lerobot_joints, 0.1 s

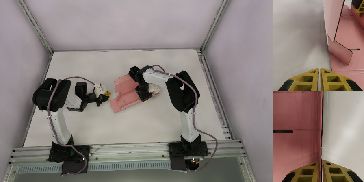R joints 36 117 83 -57 1 101, 303 -90 35, -1 -3 -100, -91 -41 2, 1. L joints -9 114 31 48 52 28, 338 118 34, 37 -86 -35, -92 -40 1, 0. Camera -179 -23 900, 53 -3 -85, -4 -100 1
{"right_j1.pos": 36.0, "right_j2.pos": 116.7, "right_j3.pos": 82.7, "right_j4.pos": -57.2, "right_j5.pos": 1.3, "right_j6.pos": 101.1, "right_grip.pos": 1, "left_j1.pos": -8.8, "left_j2.pos": 113.7, "left_j3.pos": 30.9, "left_j4.pos": 48.2, "left_j5.pos": 52.2, "left_j6.pos": 27.7, "left_grip.pos": 0}

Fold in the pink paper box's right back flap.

{"right_j1.pos": 36.0, "right_j2.pos": 116.7, "right_j3.pos": 82.7, "right_j4.pos": -57.2, "right_j5.pos": 1.3, "right_j6.pos": 101.1, "right_grip.pos": 0, "left_j1.pos": -13.4, "left_j2.pos": 116.6, "left_j3.pos": 32.8, "left_j4.pos": 52.2, "left_j5.pos": 48.6, "left_j6.pos": 23.7, "left_grip.pos": 0}
